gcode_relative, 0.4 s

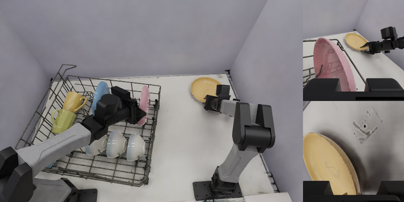R 443 -348 26, 60 -13 -79, -75 26 -61, 25. L 291 -7 177, 53 -77 -35, -67 -64 37, 8. Camera -105 -21 844, 57 -3 -82, -6 -100 0

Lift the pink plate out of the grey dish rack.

T1 G91 G1 X-0.1 Y-0.1 Z0.3 A0.0 B0.0 C0.0 S24.8
T2 G91 G1 X-1.9 Y-0.9 Z-1.0 A0.0 B0.0 C-0.5 S0.0
